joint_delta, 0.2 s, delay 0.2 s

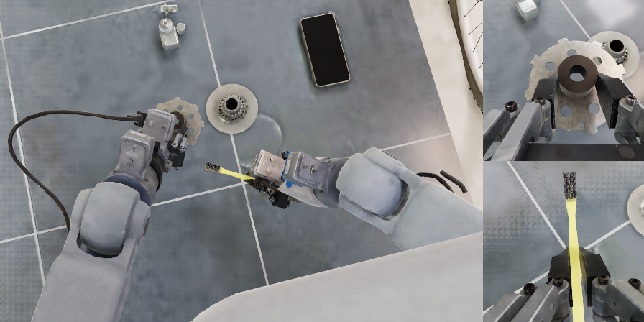R joints -71 62 -8 94 -4 -27 -25, 308 -20 71, 31 51 -80, 87 -49 2, 9. L joints 73 -67 -5 -97 -12 35 5, 422 84 125, 58 -35 -73, -51 -86 0, 31. Camera 111 40 1196, 20 -5 -98, -23 -97 0

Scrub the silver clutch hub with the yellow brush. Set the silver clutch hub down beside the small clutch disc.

R473531455470463475537491 L460463531682521370507469
